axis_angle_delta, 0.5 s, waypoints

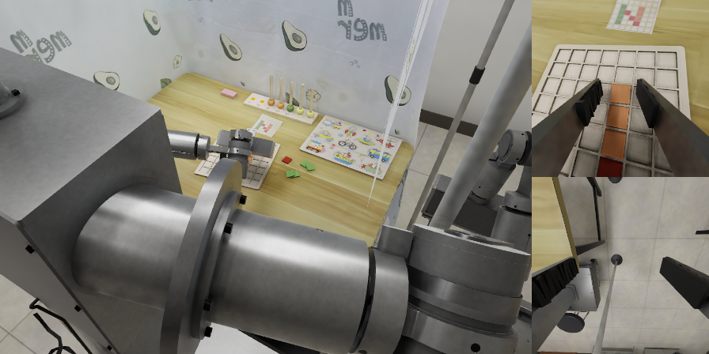R 422 -525 160, 4 2 -100, 0 -100 -2, 96. L 587 104 30, 58 30 -76, 32 -94 -12, 40. Camera -205 -416 890, 60 35 -72, 50 -87 -1

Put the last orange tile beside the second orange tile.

left position: 0.1 0.0 1.2; rotation: 0.25 -0.64 -0.73 0.1; gripper: 4.2
